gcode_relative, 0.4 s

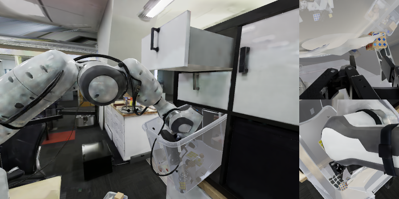R 659 79 60, -24 32 -92, 17 94 28, 43. Camera 235 -459 521, 48 86 -15, 87 -49 2

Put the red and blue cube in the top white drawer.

G91 G1 X-0.2 Y-0.1 Z-0.2 A0.2 B-0.3 C-0.1 S43.1
